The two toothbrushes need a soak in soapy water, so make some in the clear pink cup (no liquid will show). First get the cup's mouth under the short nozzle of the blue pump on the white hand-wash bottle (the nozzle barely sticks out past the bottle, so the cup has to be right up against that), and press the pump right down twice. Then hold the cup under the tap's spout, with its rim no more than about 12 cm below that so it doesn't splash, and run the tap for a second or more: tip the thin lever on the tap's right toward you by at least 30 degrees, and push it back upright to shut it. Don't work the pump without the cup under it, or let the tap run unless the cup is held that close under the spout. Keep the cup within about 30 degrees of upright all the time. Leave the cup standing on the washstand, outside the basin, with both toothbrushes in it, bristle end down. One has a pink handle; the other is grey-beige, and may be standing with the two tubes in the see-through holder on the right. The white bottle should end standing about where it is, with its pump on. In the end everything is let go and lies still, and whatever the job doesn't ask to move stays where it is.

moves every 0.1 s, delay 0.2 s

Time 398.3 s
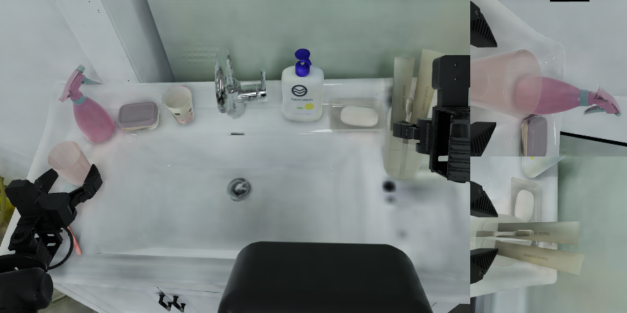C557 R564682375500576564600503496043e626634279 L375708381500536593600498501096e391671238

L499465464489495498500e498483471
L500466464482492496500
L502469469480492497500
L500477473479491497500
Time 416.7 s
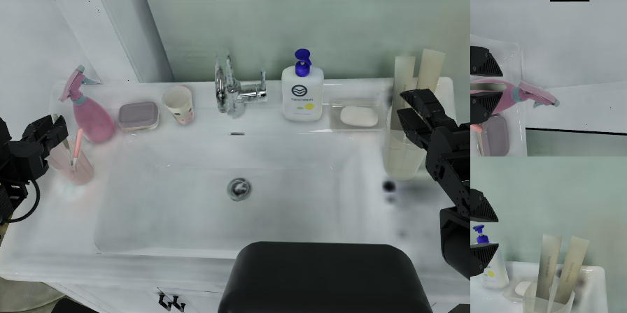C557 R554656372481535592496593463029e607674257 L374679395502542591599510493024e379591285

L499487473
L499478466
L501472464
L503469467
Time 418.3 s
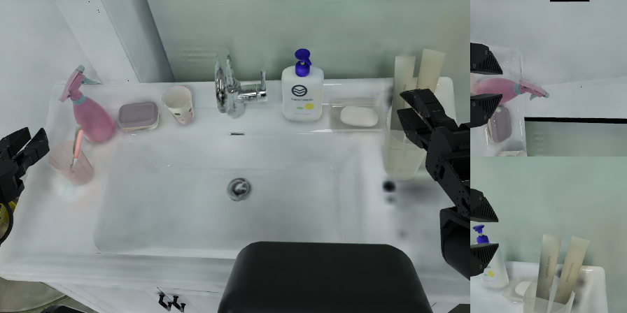C557 R554656372481535592496593463029e607674257 L376663375502542591599510493027e386573273

hold
hold
hold
hold
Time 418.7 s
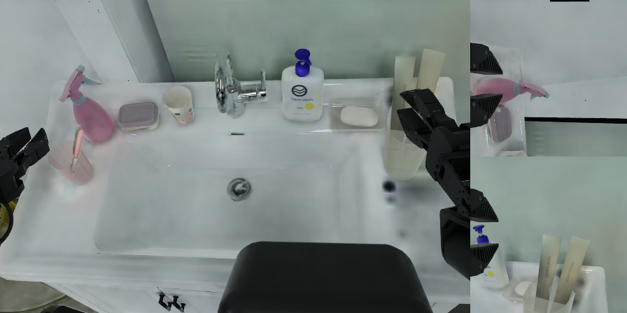C557 R554656372481535592496593463029e607674257 L376663375502542591599510493027e386573273

hold
hold
hold
hold
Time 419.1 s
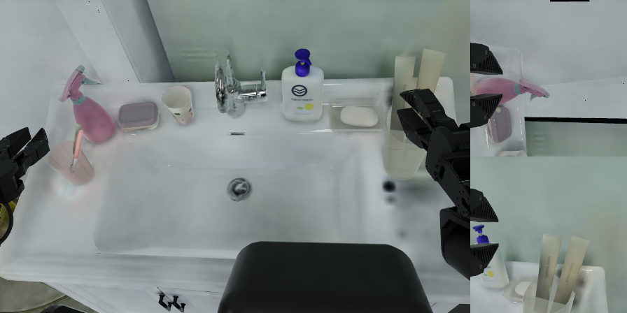C557 R554656372481535592496593463029e607674257 L376663375502542591599510493027e386573273

done
